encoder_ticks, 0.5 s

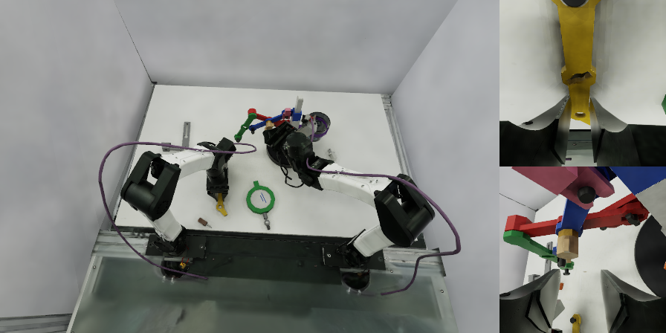R joints 44 91 51 22 22 54, 368 -7 182, 90 33 -28, 5 -72 -69, 46. L joints -29 95 51 -47 3 -32, 189 175 19, -3 -4 -100, 8 -100 4, 20. Camera -159 42 930, 47 3 -88, 6 -100 0
2551,3078,2625,2295,2299,2657,46,1722,3129,2630,1514,2082,1682,20

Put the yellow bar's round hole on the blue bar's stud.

2531,3112,2678,2307,2287,2656,47,1722,3129,2630,1514,2082,1682,0
